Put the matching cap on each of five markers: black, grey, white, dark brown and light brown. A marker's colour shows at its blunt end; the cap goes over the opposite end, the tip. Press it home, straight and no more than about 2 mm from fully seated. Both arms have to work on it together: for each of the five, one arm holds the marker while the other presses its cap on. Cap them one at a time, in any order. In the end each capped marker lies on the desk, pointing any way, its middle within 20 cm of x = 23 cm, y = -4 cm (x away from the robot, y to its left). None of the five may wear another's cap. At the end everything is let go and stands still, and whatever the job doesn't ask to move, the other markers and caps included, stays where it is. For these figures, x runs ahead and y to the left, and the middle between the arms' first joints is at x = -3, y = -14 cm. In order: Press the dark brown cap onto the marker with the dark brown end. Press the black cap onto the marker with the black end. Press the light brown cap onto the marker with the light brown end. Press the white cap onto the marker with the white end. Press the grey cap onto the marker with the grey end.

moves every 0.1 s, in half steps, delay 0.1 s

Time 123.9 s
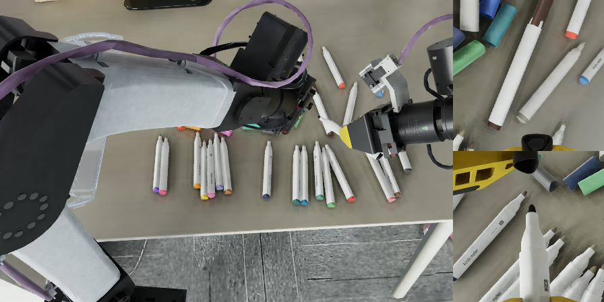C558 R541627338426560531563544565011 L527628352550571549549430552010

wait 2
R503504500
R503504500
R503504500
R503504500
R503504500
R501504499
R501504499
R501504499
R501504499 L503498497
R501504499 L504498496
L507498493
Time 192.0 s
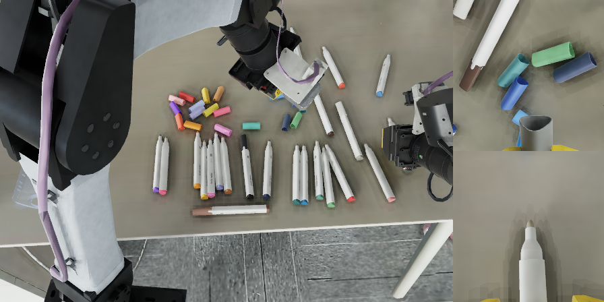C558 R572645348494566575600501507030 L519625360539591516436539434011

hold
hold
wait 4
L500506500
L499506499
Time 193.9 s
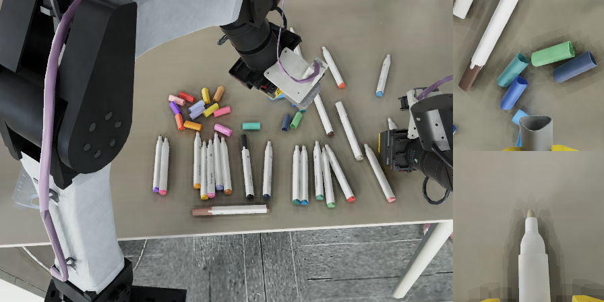C558 R571649348494567574600500507030 L519626360538591516436539434011

R501504496
R501504496
R503504497
R503502497
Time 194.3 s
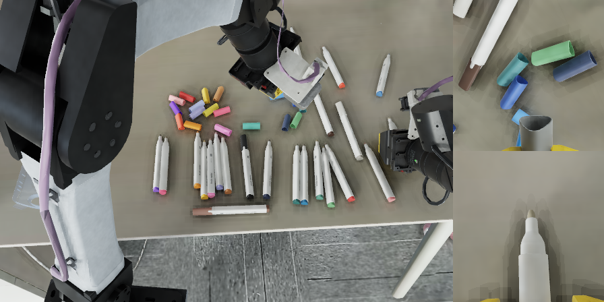C558 R572649348494566575600501507030 L519626360538591516435539434011

hold
hold
hold
hold
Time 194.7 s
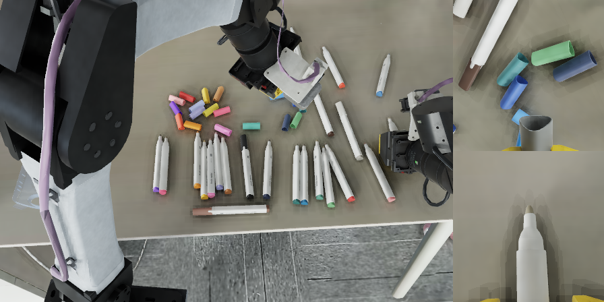C558 R572650348494566575600501507030 L519626360538591516435539434011

R500500500500502500470
R499500501500502500470
R499500501500502500487
R499498501500502500489
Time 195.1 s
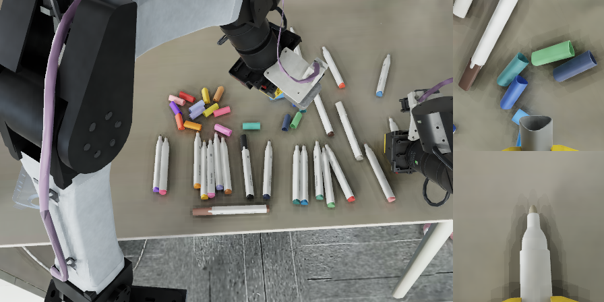C558 R572650348494566575600501507011 L519626360538591516435539434011

R499484501500502500489 L501502499504500496490
R499472501500500500489 L503502497507500493490
R499438501 L505504494511500488490
R497408503 L509498490515500484490
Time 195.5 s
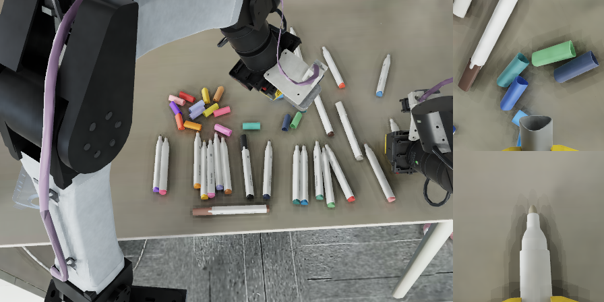C558 R572648347496568573600500506011 L519628360539591516436539434011

R495392506 L514486491522500479490
R497398500 L520478496527500473490
R490436488494490503490 L525476496527500471490
R481462480492482506490 L528478496527502471490
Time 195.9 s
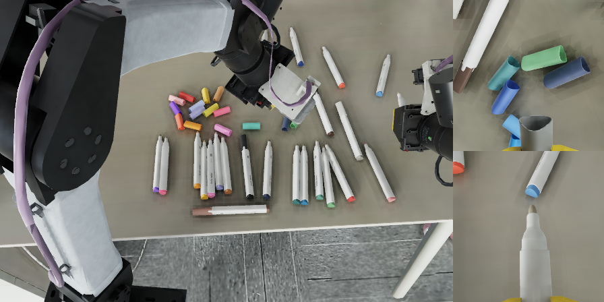C558 R571631349493564577600503507011 L518630358544587524439548437011

R449482472489460517490 L531478496528502469490
R421482471488444527490 L531478496528502469490
R391478468487424537490 L531474496527502471490
R374474463485412546490 L531470499527502471490
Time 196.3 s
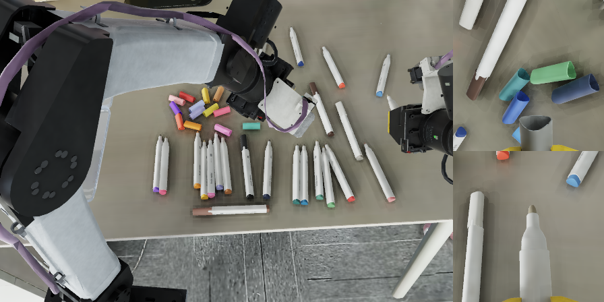C558 R561632344469568566594516529011 L520631356552579533445561443011

R371468463484410547490 L534468496522502474490
R372466464485412546490 L534470490519502477490
R394466468487426537490 L534470490515502481490
R417468470491440530490 L528474487511502485490
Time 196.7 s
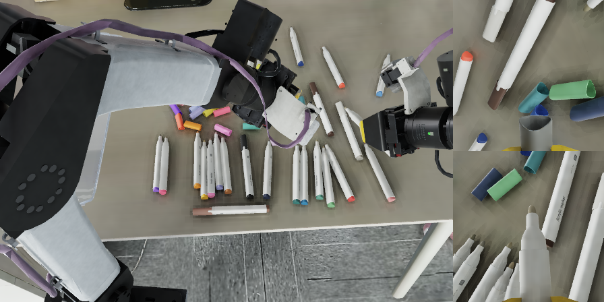C558 R547631341439565545577535554011 L524630354557573537448567447011

R448472477495460520490 L520474493509500490490
R470478483498474514490 L511478497508500491490
R484482488499484510490 L504482498507498493490
R490484493499488507490 L501482499507498493490
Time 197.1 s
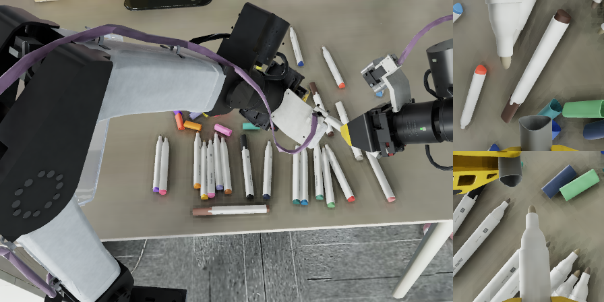C558 R541629339429562535567541562011 L526629354559572537449569448011

R491486498500490506490 L501484499505498494490
R493486499502492504490 L501484499505500494490
R493488499502492504490 L503484500505500494490
R496492499 L503490500
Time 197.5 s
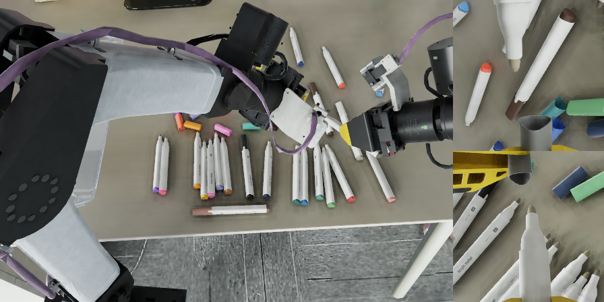C558 R541628338427560533564543564011 L526628354560570539451571449011

R499496499 L501496499
hold
hold
hold
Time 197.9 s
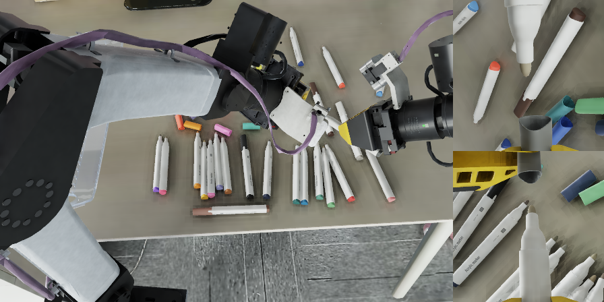C558 R540627338426560531562543565011 L526627354561569540452572450011

hold
L503500497
L503500497
L507500495
L508500494
L508500494
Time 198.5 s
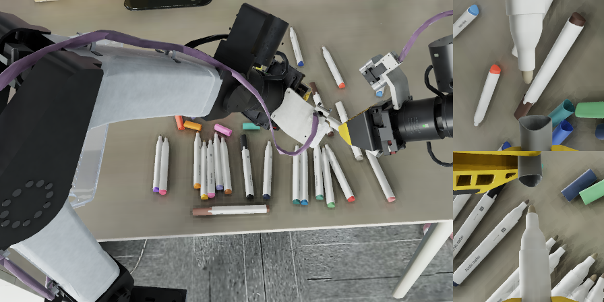C558 R540627338426560531562543565011 L527627353561569539452572450011

L505500494
L504500496
L504500496
L506500497
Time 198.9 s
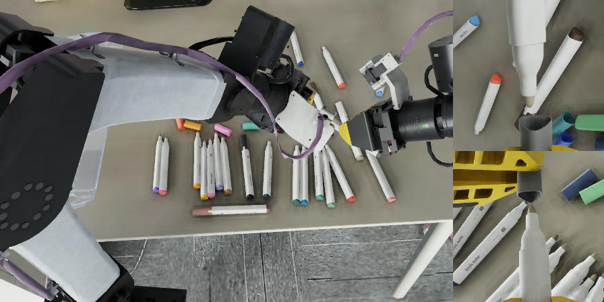C558 R540627338426560531562543565011 L529627351562568539452572450011

L505502494
L507502493
L508502491
L511502488
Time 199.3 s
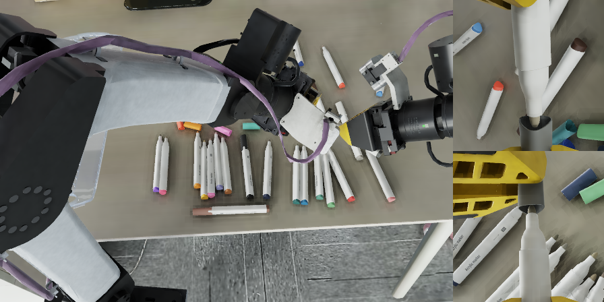C558 R540627338426560531562543565011 L530627350562568539452572450011

L514502485
L518502481
L519502479
L523502475
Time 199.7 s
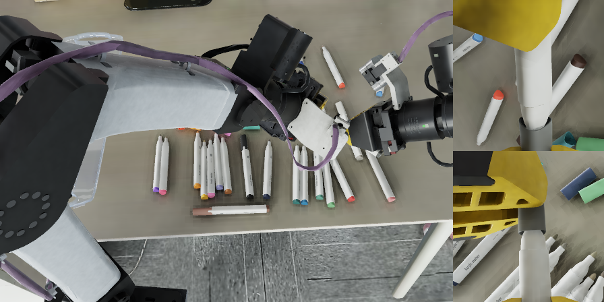C558 R541627338426560531562543565011 L533627347561569539452572450011

L522502476
L524502476
R497496503 L526500475
R496496504 L524500476
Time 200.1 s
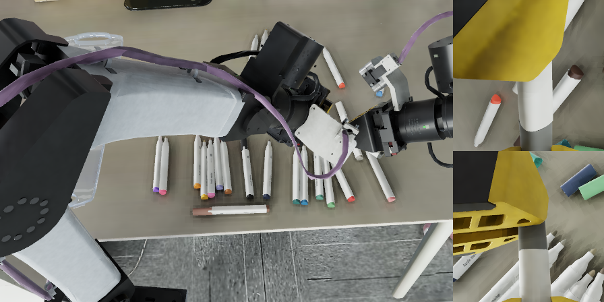C558 R541628338426561530562543566011 L534628346558569542453571448011

R497496506 L523498478499508499490
R499494507 L510498493498508496490
R499494507 L495498506498510496490
R497494506 L496498504498510496490
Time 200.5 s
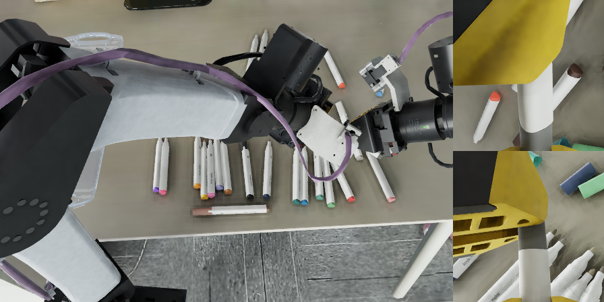C558 R541628338426560530562543565011 L534627346559569542453571449011

R499496504 L497498503499508499490
L501502496497508500490
L500502494497506500490
L500502494496506499490
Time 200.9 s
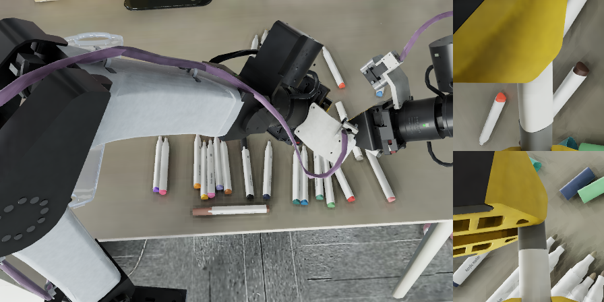C558 R541627338426560531563544564011 L534627347560568542452572450011

L500504494496506499490
L501504493496506499490
L501504493
L501504493
